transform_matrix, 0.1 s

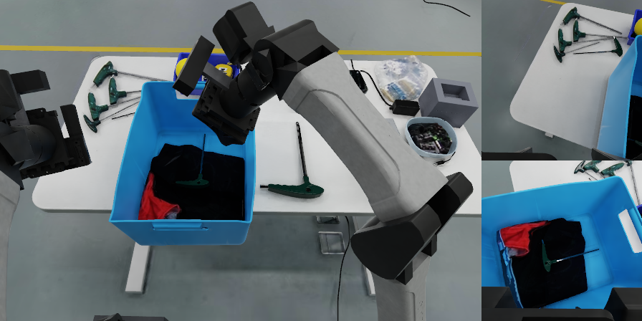R 352 57 237, 25 51 -82, 96 -27 12, 35. L 286 356 222, 66 23 -71, 32 -95 0, 72. Camera -26 38 685, 58 -1 -82, 2 -100 2
right matrix: 0.157 0.957 0.245 0.352 0.816 -0.265 0.513 0.057 0.556 0.120 -0.823 0.237; gripper: 0.035
left matrix: 0.676 0.321 0.664 0.286 0.226 -0.947 0.228 0.356 0.701 -0.004 -0.713 0.222; gripper: 0.072

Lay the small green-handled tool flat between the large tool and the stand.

right matrix: 0.025 0.990 0.136 0.360 0.876 -0.087 0.474 0.097 0.481 0.107 -0.870 0.161
left matrix: 0.594 0.392 0.702 0.285 0.260 -0.920 0.293 0.372 0.761 0.009 -0.649 0.237; gripper: 0.074
